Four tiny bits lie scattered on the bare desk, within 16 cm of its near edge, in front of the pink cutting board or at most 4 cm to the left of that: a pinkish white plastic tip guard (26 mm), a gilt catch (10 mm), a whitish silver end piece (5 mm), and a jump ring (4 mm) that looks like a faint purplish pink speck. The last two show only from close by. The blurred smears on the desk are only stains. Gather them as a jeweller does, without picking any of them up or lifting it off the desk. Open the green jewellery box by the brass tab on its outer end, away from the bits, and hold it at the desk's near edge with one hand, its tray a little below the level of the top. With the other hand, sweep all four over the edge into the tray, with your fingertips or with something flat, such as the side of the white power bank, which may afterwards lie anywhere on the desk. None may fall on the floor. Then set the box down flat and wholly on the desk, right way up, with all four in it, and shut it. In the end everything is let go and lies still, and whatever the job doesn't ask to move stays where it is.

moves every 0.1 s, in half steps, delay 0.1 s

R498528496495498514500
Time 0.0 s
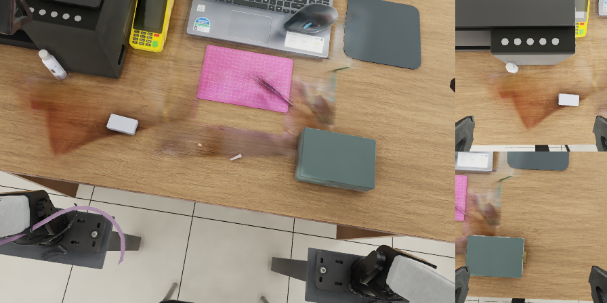C573 R603601304507588548599498489090 L428602329510589545599498483090

R497556490491494528500
R493584486486490539500
R485592487486486545500
R480564495492484536500
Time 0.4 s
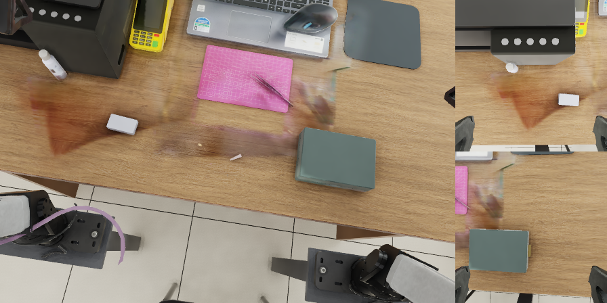C573 R604612301495591541598512487090 L428602329510589545599498483090

R478560497494484538500
R476562495496484542500
R478554493494486536500
R476562491492486540500
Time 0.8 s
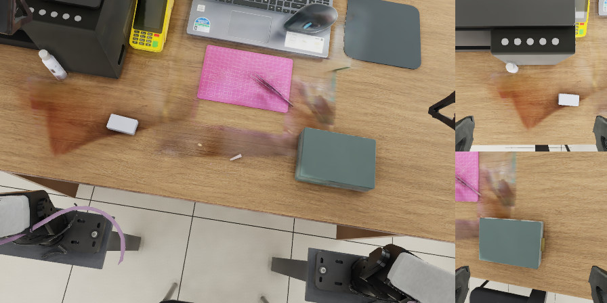C573 R604623300477591535595528489090 L428602329510589545599498483090

R476564491494486544500
R477552489494488538500
R479560487492488542500
R475560487494486544500
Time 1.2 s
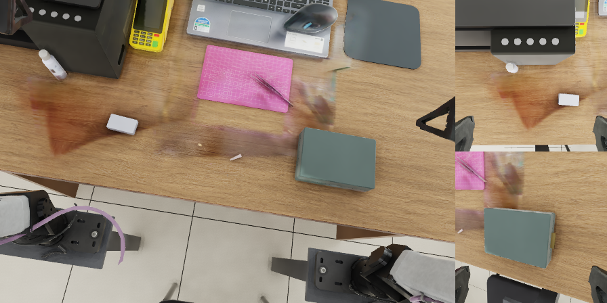C573 R604633299463588530591542491090 L428602329510589545599498483090

R475550487496488538500
R477556483492490542500
R475558485494488544500
R477546487494492540500
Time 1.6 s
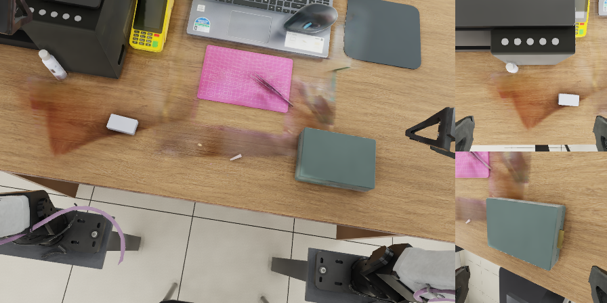C573 R603644298447582523583556493090 L428602329510589545599498483090

R475548483492492542500
R475536487496492538500
R475536485494494540500
R475526485494496534500
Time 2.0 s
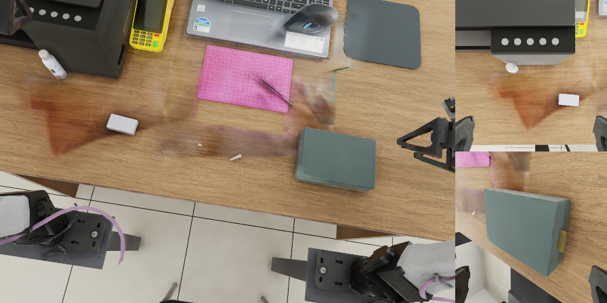C573 R603654296435574517574567493090 L428602329510589545599498483090

R475516485494496530500
R475510487497498528500
R477510487495498528500
R477508487495500528500
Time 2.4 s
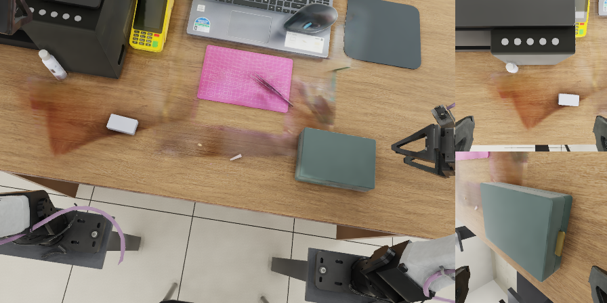C573 R602659295429569515569572493090 L428602329510589545599498483090

R479504487495500526500
R479500489495500526500
R479500489493500526500
R479498489493500526500
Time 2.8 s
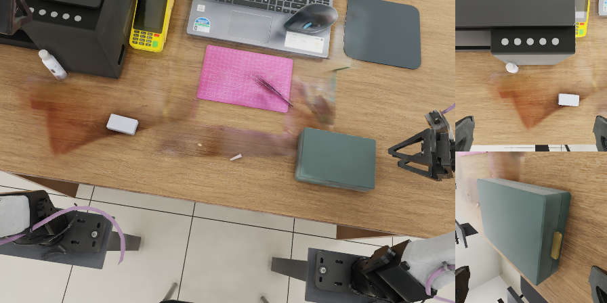C573 R601662294425565512565576493090 L428602329510589545599498483090

R480490491495502522500
R482482493495502518500
R484478495495504518500
R482478495495504518500
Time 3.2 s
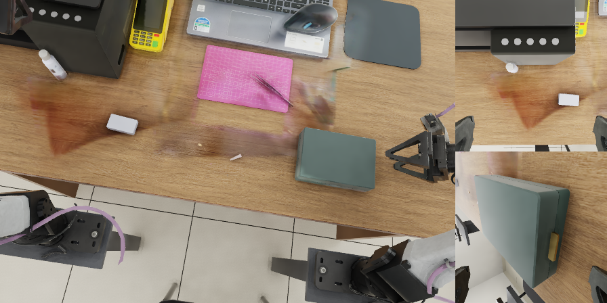C573 R601664294424563512563577494090 L428602329510589545599498483090

R482478495495504518500
R482478493495504518500
R482480491493502516500
R486484491493502512500
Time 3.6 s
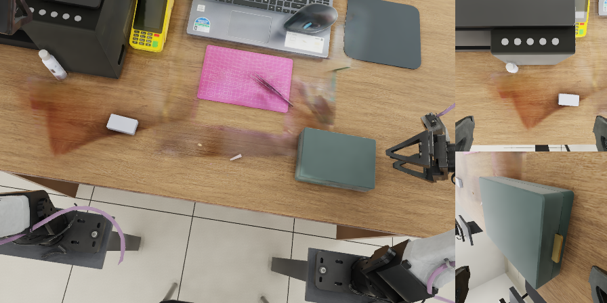C573 R600663294421561512560580493090 L428602329510589545599498483090

R490488493496500508500
R494492496
R496496498
hold
